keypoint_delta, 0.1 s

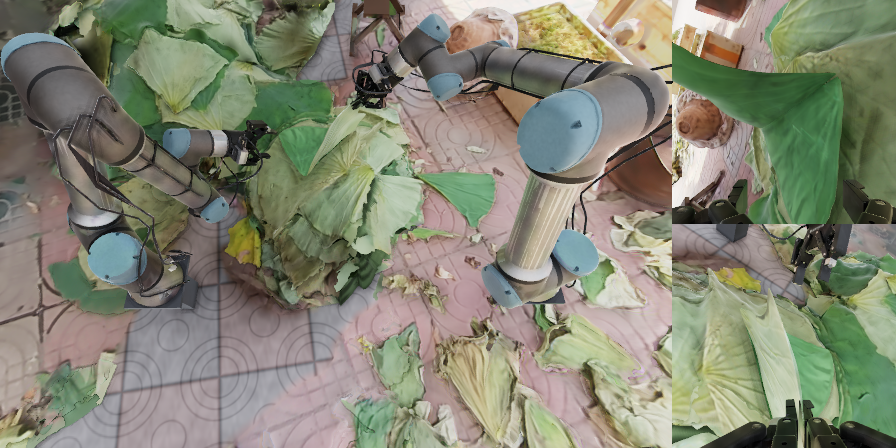R 55 818 780, -60 80 -1, -50 -36 78, 6. L -214 908 703, 69 58 44, -36 79 -49, 79. Camera 1196, -1 91 42, 100 1 0

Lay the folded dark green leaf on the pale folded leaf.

R461471586526499443528515433 L521556468523440561460485532
